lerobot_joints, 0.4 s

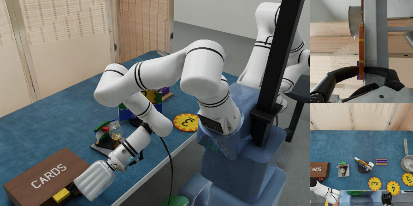R joints -15 -107 -4 -100 -55 68 117, 174 -289 3, 89 -45 5, 6 0 -100, 7, tips 3 97 112, -10 109 150, -18 81 95, -35 85 84, -51 84 72. L joints -69 -103 4 -93 -55 97 -36, 306 393 49, 75 4 -66, -4 100 2, 27, tips 1 91 124, 20 116 157, 26 76 99, 42 76 86, 54 81 69. Camera -267 719 762, 53 -65 -55, -77 -63 0
{"right_j1.pos": -14.6, "right_j2.pos": -107.0, "right_j3.pos": -3.9, "right_j4.pos": -100.4, "right_j5.pos": -54.5, "right_j6.pos": 68.4, "right_j7.pos": 116.7, "right_grip.pos": 6, "right_thumb_x.pos": 3.2, "right_thumb_y.pos": 97.0, "right_thumb_z.pos": 111.9, "right_index_x.pos": -10.5, "right_index_y.pos": 108.9, "right_index_z.pos": 149.9, "right_middle_x.pos": -18.3, "right_middle_y.pos": 81.1, "right_middle_z.pos": 94.9, "right_ring_x.pos": -35.1, "right_ring_y.pos": 84.5, "right_ring_z.pos": 84.5, "right_little_x.pos": -51.1, "right_little_y.pos": 84.5, "right_little_z.pos": 71.7, "left_j1.pos": -69.0, "left_j2.pos": -102.5, "left_j3.pos": 4.4, "left_j4.pos": -93.3, "left_j5.pos": -54.9, "left_j6.pos": 97.0, "left_j7.pos": -36.2, "left_grip.pos": 27, "left_thumb_x.pos": 1.3, "left_thumb_y.pos": 91.0, "left_thumb_z.pos": 124.2, "left_index_x.pos": 20.4, "left_index_y.pos": 116.2, "left_index_z.pos": 156.6, "left_middle_x.pos": 25.8, "left_middle_y.pos": 76.2, "left_middle_z.pos": 98.6, "left_ring_x.pos": 41.5, "left_ring_y.pos": 76.5, "left_ring_z.pos": 85.6, "left_little_x.pos": 54.5, "left_little_y.pos": 81.3, "left_little_z.pos": 69.0}

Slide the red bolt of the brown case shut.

{"right_j1.pos": -15.1, "right_j2.pos": -108.1, "right_j3.pos": -3.2, "right_j4.pos": -100.7, "right_j5.pos": -53.6, "right_j6.pos": 69.3, "right_j7.pos": 116.2, "right_grip.pos": 29, "right_thumb_x.pos": 2.1, "right_thumb_y.pos": 94.8, "right_thumb_z.pos": 118.2, "right_index_x.pos": -10.8, "right_index_y.pos": 116.7, "right_index_z.pos": 153.6, "right_middle_x.pos": -18.3, "right_middle_y.pos": 81.1, "right_middle_z.pos": 94.8, "right_ring_x.pos": -35.1, "right_ring_y.pos": 84.5, "right_ring_z.pos": 84.5, "right_little_x.pos": -51.1, "right_little_y.pos": 84.5, "right_little_z.pos": 71.7, "left_j1.pos": -69.0, "left_j2.pos": -102.5, "left_j3.pos": 4.4, "left_j4.pos": -93.3, "left_j5.pos": -54.9, "left_j6.pos": 97.0, "left_j7.pos": -36.2, "left_grip.pos": 33, "left_thumb_x.pos": 1.2, "left_thumb_y.pos": 91.4, "left_thumb_z.pos": 123.5, "left_index_x.pos": 20.4, "left_index_y.pos": 115.3, "left_index_z.pos": 156.3, "left_middle_x.pos": 25.8, "left_middle_y.pos": 76.2, "left_middle_z.pos": 98.6, "left_ring_x.pos": 41.5, "left_ring_y.pos": 76.5, "left_ring_z.pos": 85.6, "left_little_x.pos": 54.5, "left_little_y.pos": 81.3, "left_little_z.pos": 69.0}
